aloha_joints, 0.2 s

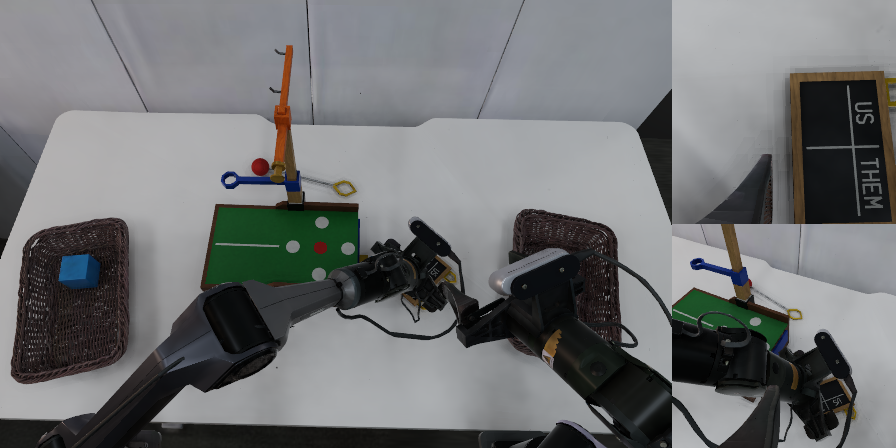R joints 40 35 -33 -27 37 29, 212 -211 319, 77 35 -53, 41 -91 0, 94. L joints -58 143 -105 16 24 -24, 331 -181 43, 38 -39 -84, -72 -70 0, 96. Camera -20 -15 884, 48 -1 -88, -1 -100 1
[-1.014, 2.500, -1.827, 0.275, 0.423, -0.427, 0.97, 0.702, 0.608, -0.576, -0.479, 0.652, 0.505, 0.95]

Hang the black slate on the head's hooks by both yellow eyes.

[-1.003, 2.541, -1.879, 0.251, 0.443, -0.403, 0.98, 0.702, 0.608, -0.576, -0.479, 0.652, 0.504, 0.96]
